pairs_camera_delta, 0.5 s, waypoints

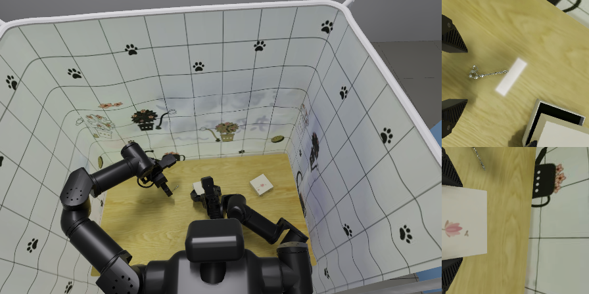R -88 212 1331, -29 -16 94, 94 -21 25, 89. L -272 207 1315, 8 49 87, 61 66 -43, 64. Camera 1285, 0 -55 -84

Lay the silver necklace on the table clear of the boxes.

R: position x=-1 y=-7 z=+8 rotation rx=+0.2 ry=-0.6 rz=+0.4 grip=-10 | L: position x=+0 y=+0 z=+0 rotation rx=+0.0 ry=+0.1 rz=-0.1 grip=+1
